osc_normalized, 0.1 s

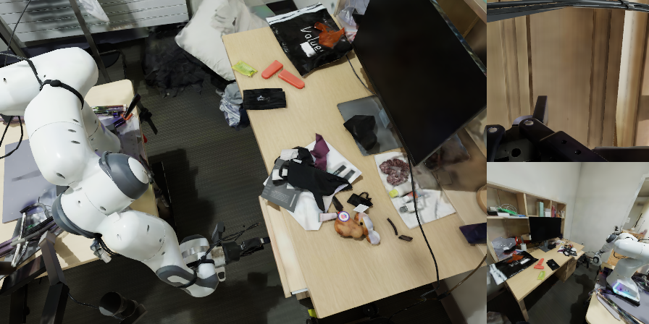R 463 -430 -124, 98 -1 -21, 21 -2 98, 87. Camera 308 -645 1024, 14 43 -89, 95 -30 0

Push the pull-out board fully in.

[0.065, -0.003, 0.000, 0.000, 0.000, 0.000, -1.00]
